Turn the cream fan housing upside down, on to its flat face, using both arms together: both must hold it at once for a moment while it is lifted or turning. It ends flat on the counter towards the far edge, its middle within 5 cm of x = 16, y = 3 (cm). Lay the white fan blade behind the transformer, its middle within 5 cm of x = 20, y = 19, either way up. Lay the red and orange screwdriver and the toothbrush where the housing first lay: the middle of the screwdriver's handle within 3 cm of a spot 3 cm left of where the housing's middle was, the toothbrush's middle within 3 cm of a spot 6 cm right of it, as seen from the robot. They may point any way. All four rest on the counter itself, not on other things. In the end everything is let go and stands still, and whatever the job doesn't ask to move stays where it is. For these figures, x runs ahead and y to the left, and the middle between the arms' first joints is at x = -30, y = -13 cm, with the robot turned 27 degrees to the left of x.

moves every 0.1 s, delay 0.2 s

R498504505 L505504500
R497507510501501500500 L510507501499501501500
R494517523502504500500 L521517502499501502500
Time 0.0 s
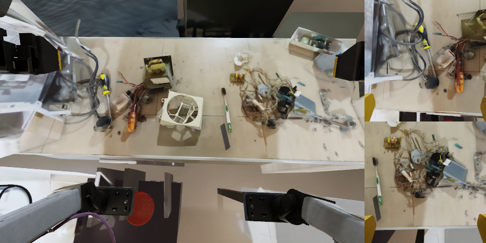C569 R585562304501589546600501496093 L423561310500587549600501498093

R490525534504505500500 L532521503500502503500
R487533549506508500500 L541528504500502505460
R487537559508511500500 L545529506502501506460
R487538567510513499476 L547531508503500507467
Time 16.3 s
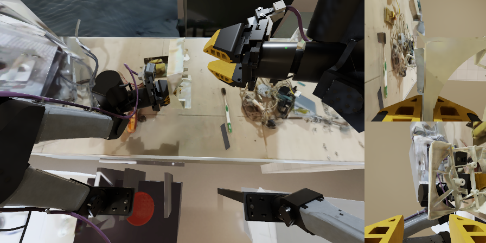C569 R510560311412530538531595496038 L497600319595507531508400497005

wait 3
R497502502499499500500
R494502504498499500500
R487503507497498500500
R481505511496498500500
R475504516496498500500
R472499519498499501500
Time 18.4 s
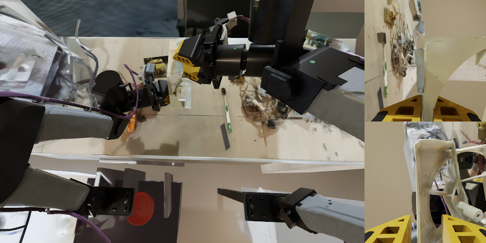C569 R494569316411533532532594491024 L497600319595507531508400497005

R497495506501500500492
R498495504501500500492
R499496502501500500495
hold
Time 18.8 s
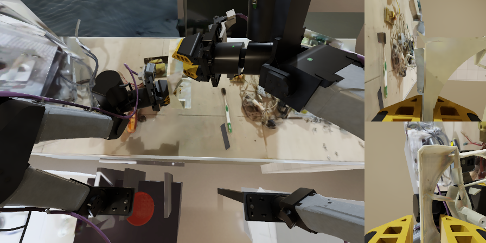C569 R493567318411533532531595491016 L497600319595507531508400497005

hold
hold
R501501499500500500494
R501501499500500500494
hold
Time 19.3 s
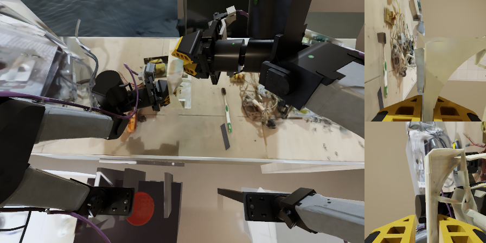C569 R493567318411532533531595492013 L497600319595507531508400497005

hold
hold
hold
R500501499500500500489
R500501499500500500489
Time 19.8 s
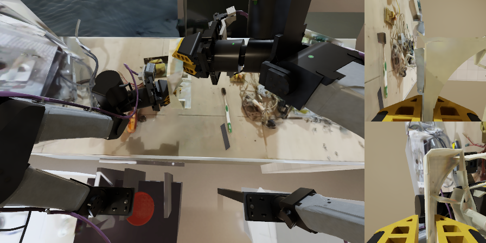C569 R493567318411533533531595491010 L497600319595507531508400497005

R500499500501499500495
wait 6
L500501499499500500532
L500501499499500500532
L500500499500500500522
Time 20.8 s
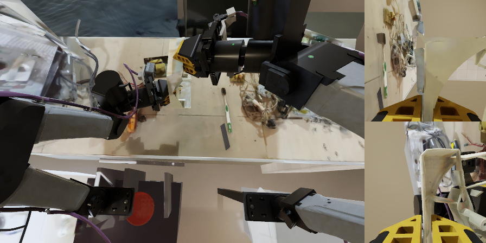C569 R494568318411533533532594491004 L497600319595506531508400497013

hold
hold
hold
L496500498
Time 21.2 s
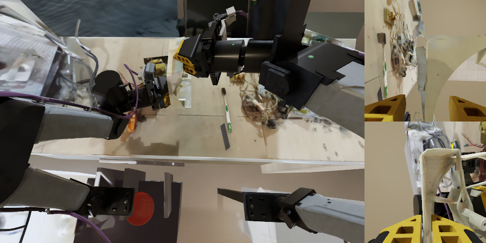C569 R494568318411533532532594492004 L497600319595507531508400497035

L492500497
R501503502500499498496 L484499494500499502500
R503506504502497495496 L477496493500498504500
R508516510506494487496 L470492488501495509500
R514525515508491480496 L467490484501493514500
R521538520511488471496 L466495481500491522500
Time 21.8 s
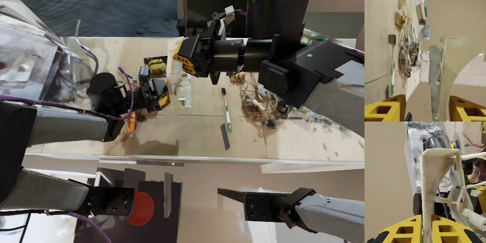C569 R493568319411534531535594496004 L490601318593511536512401501035

R524549521512485465496 L465506482496488528500
R526558519513482461496 L463518483492487535500
R528563519513482458496 L461522485490487539500
R530566518514483456496 L459521485490490542500
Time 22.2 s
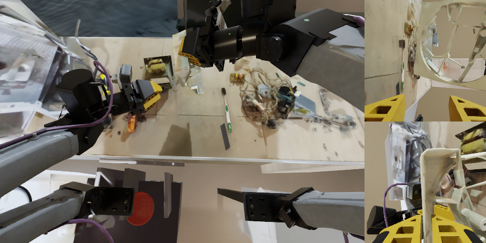C569 R497576329419551527557581516004 L480597312584529545532405501035

R532566519514483455496 L457521481491493543500
R532564517515483455496 L457523478491497544524
R530562517515483454496 L457522476491501544524
R528560514515483454496 L458521477491504544513
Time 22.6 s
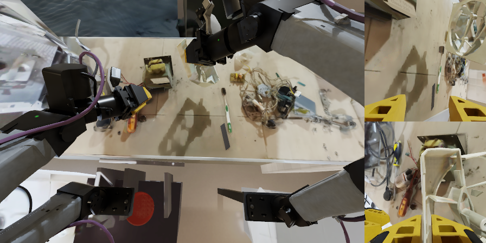C569 R502593337437574526576551539004 L469602309562561548565425512046

R525557512516483454496 L461520478491508543500
R522553508516482455496 L465524480490511542500
R521549508516483455496 L466527482489512542500
R521546508515486460496 L472525485491512538500
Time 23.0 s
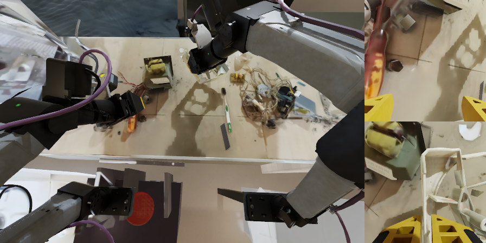C569 R506608342463588531580513559004 L460609304536585538589457514059

R520546507513489464496 L476520490493511533500
R520546503509494472496 L482511495496509526500
R519545502506497478496 L486505499497506520500
R517540500503499485496 L490498502500504513500
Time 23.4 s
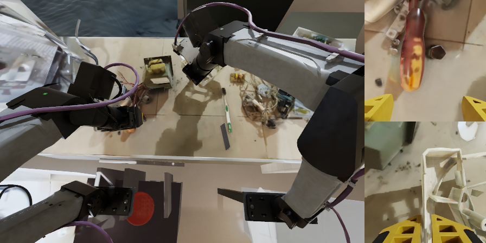C569 R507619344483590540569482570004 L454619299510596525599488505059

R515535499502501488496 L493494503501502508500
R513527498501502491496 L495493503501501505500
R512522497500502492496 L497493502501501504500
R512518495499502492496 L498493502501500503500
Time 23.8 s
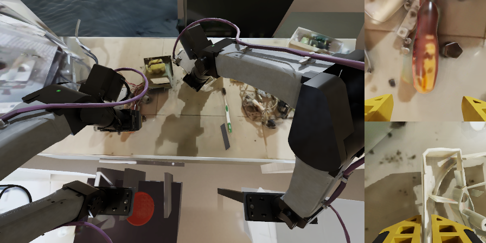C569 R508627346488590543566475571004 L452620299503597524600497502059

R512517494498502492496 L498493502
R513518492498502491496 L499494501
R514518492497502491496 L499497500
R514518492497503491522
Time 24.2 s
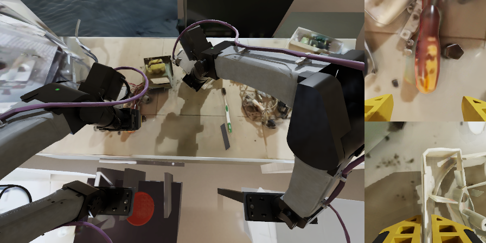C569 R508627346487589544565474571004 L452619300501597525600498501059

R514518491497503491522
R512517491497502492516
R509513492497501494500
R505507495498501497500
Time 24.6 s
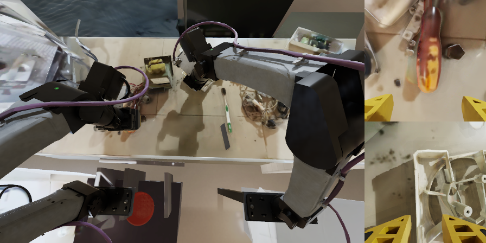C569 R510629346492589544565471570025 L451619299500597524600500501059

R503502496
R502501496
R501501496
R501495495
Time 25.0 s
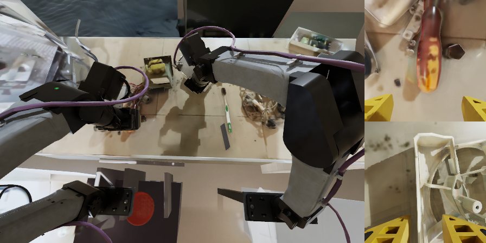C569 R511631345495590544565470570025 L451619299500597524600500501059

R501491494
R503479489499503501500
R504467486499505503500
R512453479498513506500
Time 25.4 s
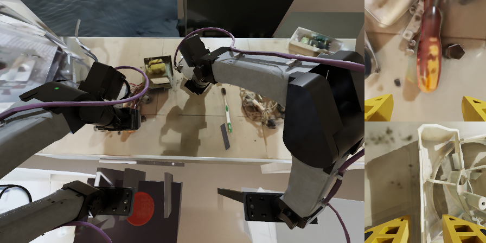C569 R512632343496591541564470571025 L451619299500597524600500501059

R519440474498520509500
R532441467497529512500
R542451461495535514500
R551472456491540515512
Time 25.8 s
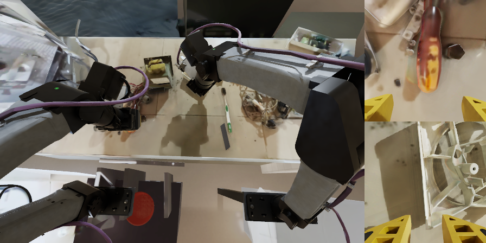C569 R516622336498592538574476562025 L451619299500597524600500501059

R556487455490543516512
R549498460490541516507
R539502464492537516500
R522501476496528515500
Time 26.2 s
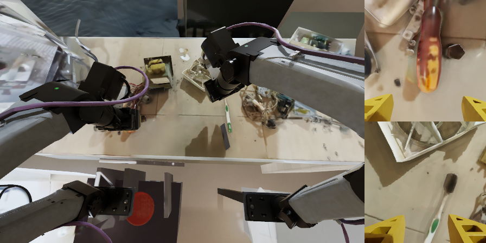C569 R534619323505595529594486531037 L451619299500597524600500501059

R513499484498521513500
R502493494501514511500
R497488501503509510500
R495485504504505509500
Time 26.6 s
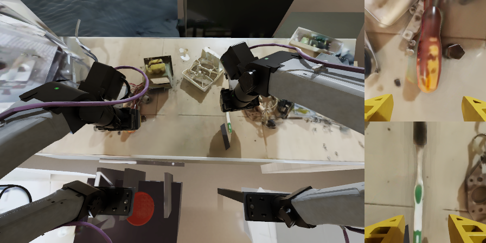C569 R542624315506598521599492509037 L451619299500597524600500501059

R495485505505503508500
R496485505505503508500
R496485505505503507500
R496486505504502506500
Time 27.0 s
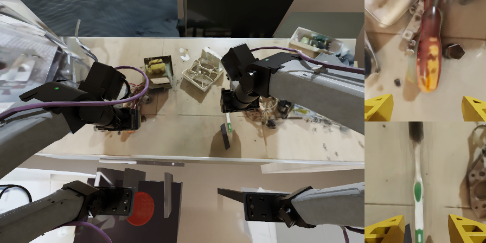C569 R541623315504598521600494506037 L451619299500597524600500501059

R497492504502501504500
R498498502
R499499502
R499499502
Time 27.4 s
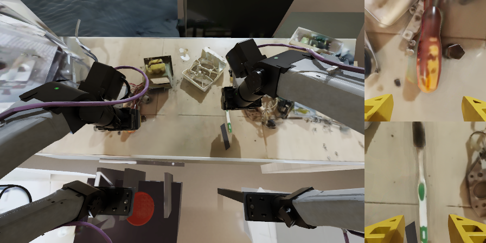C569 R541620315500597524600499504037 L451619299500597524600500501059

R499499502
R499499502
R499499502
R500499502
R499499502
R499499502
R499499502
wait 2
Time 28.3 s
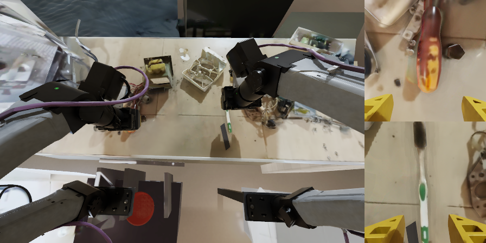C569 R541620316499597524600500504037 L451619299500597524600500501059

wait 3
R500508500 L500506501500501500500
R499514500500499500500 L501512502
R498527500 L501524503500502500500
R499541498499498499500 L501537504500503500500
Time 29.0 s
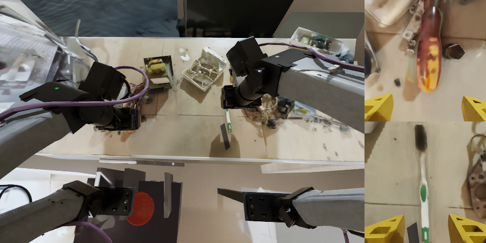C569 R540619317498597526600501504037 L451619299500597525600500501059

R501549495497498498500 L501542504499503500500
R502548496497498498500 L502538507501503500500
R501534498 L503526509503503499500
R501525499 L502518508503503498500
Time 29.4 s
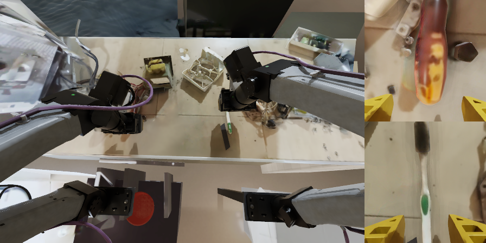C569 R540629317499597525600500504037 L451629299499598521600501501059

R502518497499498499495 L501512506503503499495
R503516494498498499495 L500509504502503499495
R504515491496498498500 L499509501
R504515489496498498500 L499509499
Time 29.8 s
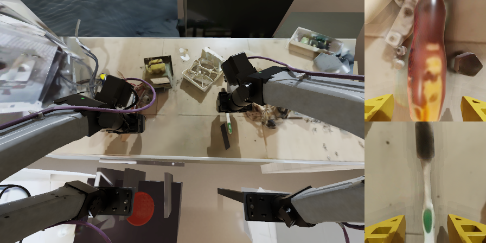C569 R539632319497596528600502504033 L452632301500597525600500501055

R504515489495498498500 L499509498
R504515489495498498500 L498509498
R504513490496498498492 L498507498499502500493
R502508493497499499492 L500504500499501500493
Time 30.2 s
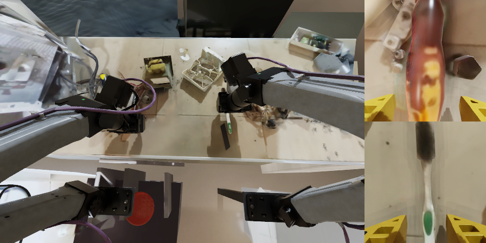C569 R539634319498596527600501505032 L452633301500597525600500499055

R501503497
hold
hold
hold
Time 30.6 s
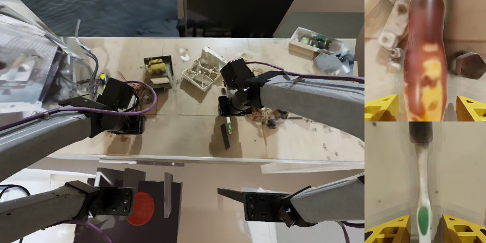C569 R540636317499597524600500506025 L452634301500597524600500498048

R499500500500500500494 L500499500500500500494
R499500500500500500494 L500499500500500500494
hold
hold
hold
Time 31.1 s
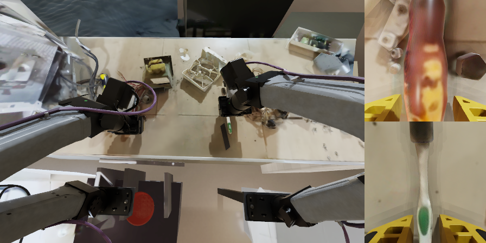C569 R540636317499597524600500506019 L452634301501597524600500498043

hold
R500500501500500500480 L500499500500500500460
R500499501500500500480 L500499500500500500460
R500499501501500500489 L500499500500500500465
R500499501501500500489 L500499500500500500465
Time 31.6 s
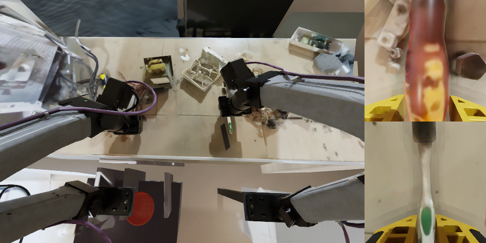C569 R540636317499597524600500506011 L452634301501597524600500498035

R500499501500500500489 L500499500500500500466
R500496500 L500495500
R500492500 L500492500
R500485499 L499484500
R500477499 L500476500
R499470500 L501470501
R499463500 L501467501
R500464500 L501472500
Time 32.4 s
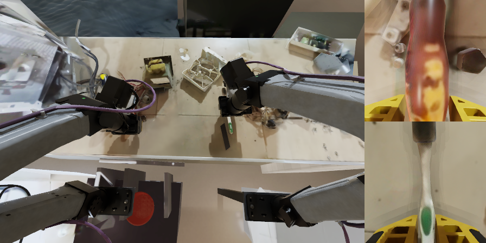C569 R540635317499597523600499506011 L452631300500597523600500498035

R501466498 L500478498
R501473498 L500485498
R501479498 L500489499
R500481499 L501490500
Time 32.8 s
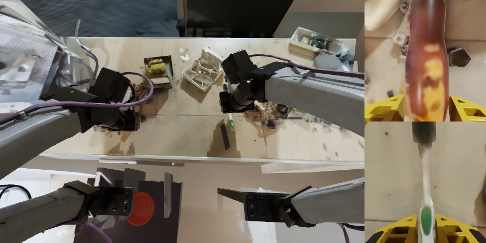C569 R540629317499597523600499506011 L452625300500597522600500498035

R500482500 L502490502503500499490
R500481501503500501490 L502490503503500499490
R499481502504501501490 L502490504504500499490
R499483502503500501490 L502491504503500499490
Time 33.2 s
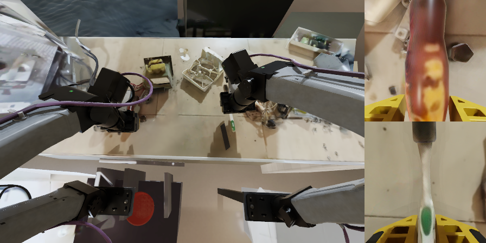C569 R540629316500598522600499506011 L451625299500598522600501498035

R500489502 L502494503
R500497500 L501498501
R501502498
R501502499
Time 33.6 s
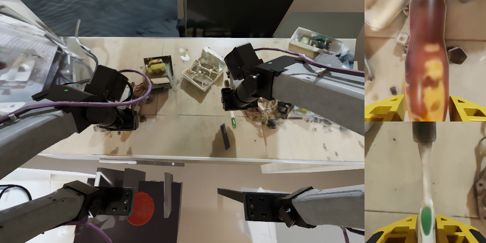C569 R540624317498597525600500506011 L452623300501597524600500498035

R501502500
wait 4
R500502499
R500502499
R500502499
R496497499500499500490
R492491498500497500490
R477481497500492500490
R464471496500487500490
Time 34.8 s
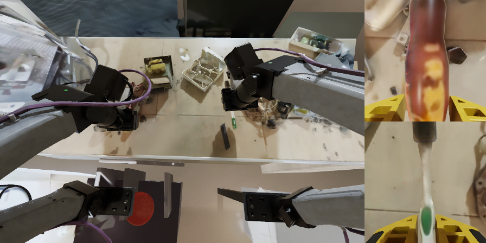C569 R540624316499597524600500506011 L452623300501597524600500498035

R450470494501483500490
R444476491499481500490
R452497489497482498490
R460516489496484497490
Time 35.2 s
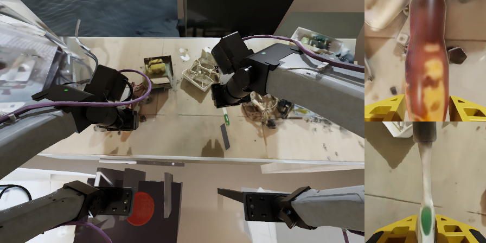C569 R525613316492596528598502521011 L452623300501597524600500498035

R476535491495489497490
R485542495496493498490
R491546499498496499490
R494550500499497500490
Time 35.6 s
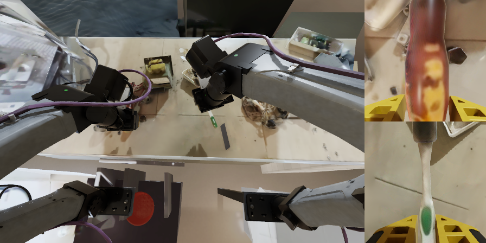C569 R516617313492597524594500533011 L452623300501597524600500498035

R493546500
R492540502501497501490
R491530503502497502490
R492526502501497502490
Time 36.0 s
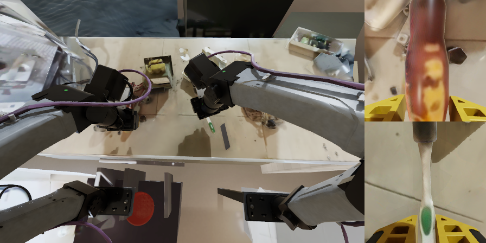C569 R516629313493597522594499534011 L452623300501597524600500498035

R494521500
R495519499
R496517497
R497516497
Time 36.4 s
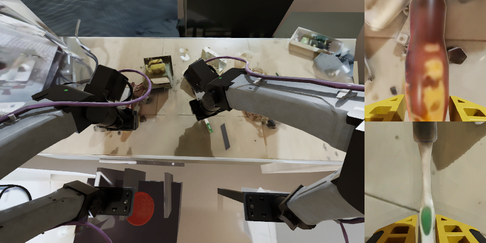C569 R515632314491597524594500534011 L452623300501597524600500498035

R498516496
R498516495
R498516495
R499513495
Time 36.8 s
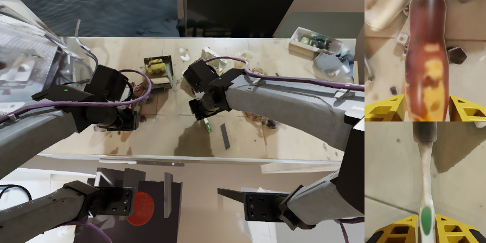C569 R515632314491596525594500535011 L452623300501597524600500498035

R498507497499499500522
R498501500501500500522
R498499501501500500518
hold
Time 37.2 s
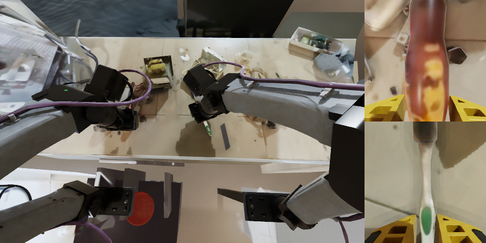C569 R514636313491597523593500536032 L452623300501597524600500498035

hold
hold
L504495497
L509491495
R501495500 L521481488500502500490
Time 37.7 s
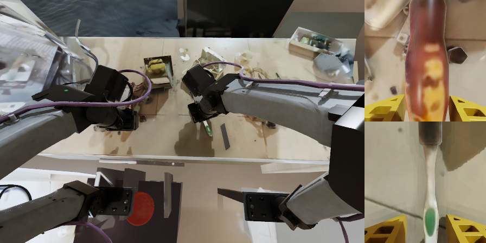C569 R514636313491597523593500536032 L452623300501597524600500499035

R501491500 L531471484500503501490
R503478500 L545461483501503501490
R504464499501502500500 L552456484502501501490
R511445499503503501500 L553470491501499503490
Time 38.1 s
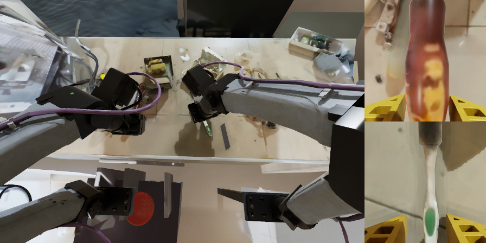C569 R514636313491597523593500536032 L463617295504597523600497491035

R518428500505504503500 L550487499499498505490
R532419499507506504500 L540514514498497507490
R544420497508508503500 L533528526500497506490
R559432492507508502540 L523535536502498504490
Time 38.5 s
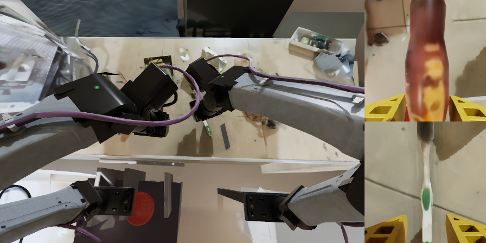C569 R517622312490596525594501535032 L482611293507597522599496487035

R566443487505507500540 L520535543505499502490
R564456484504505499540 L516531542506500500490
R560468481502504499521 L512528539507501499490
R545480482500501498511 L510524531507502500490
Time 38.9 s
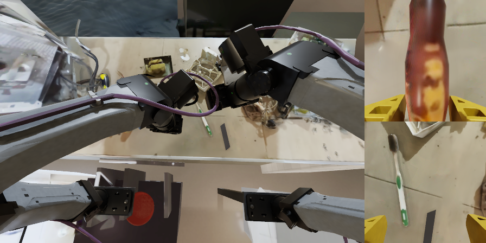C569 R535603312490593534597502525081 L487624299502598518599500489035

R533486484500500499500 L507523523506503500490
R517491487 L503522515504503502490
R509494489 L499522511503502503490
R505494491 L497518509502502504490
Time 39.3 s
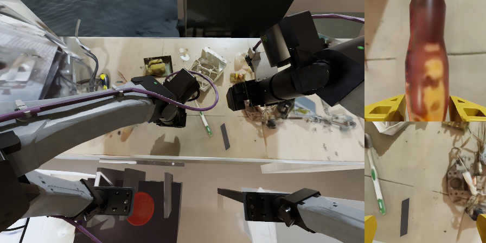C569 R547599309493593535598499522092 L490629305506597522599497489035

R504493492 L497515508502502504490
R504493493 L496512507502502504490
R504492493 L495511506501502504490
R503493494 L495511505501502505490
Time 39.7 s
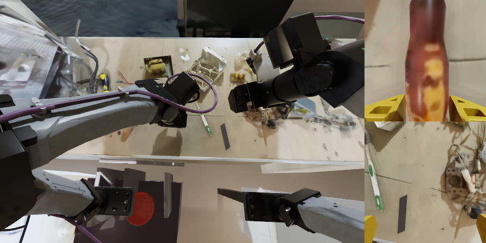C569 R547599309493594535597499523092 L491631306507597523599496489035

R502496496 L494510505501502505490
R501500498 L495510505501502505490
L495508505501501504490
L496505504501501503523
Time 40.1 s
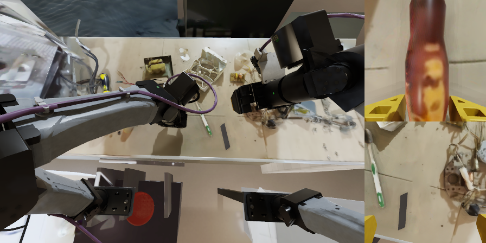C569 R548597307491593536597500523092 L491633306506597523599497488035

L497501503501500502523
L499500501501500501520
hold
hold
